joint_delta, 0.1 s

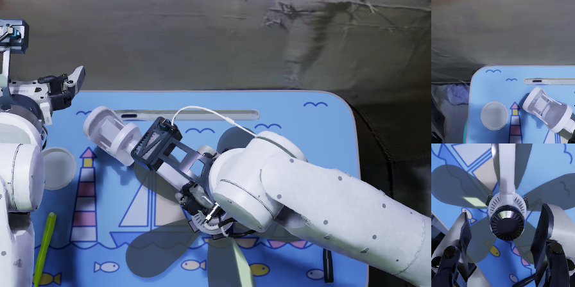R joints -57 -73 32 -101 -57 16 83, 392 42 185, 30 32 -90, 72 -70 0, 61. L joints 79 -76 -83 -105 73 2 -60, 560 238 299, 81 -11 -57, -15 -99 -2, 126. Camera 130 51 1148, 31 -5 -95, -16 -99 0

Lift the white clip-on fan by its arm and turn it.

R496484489558497484453499
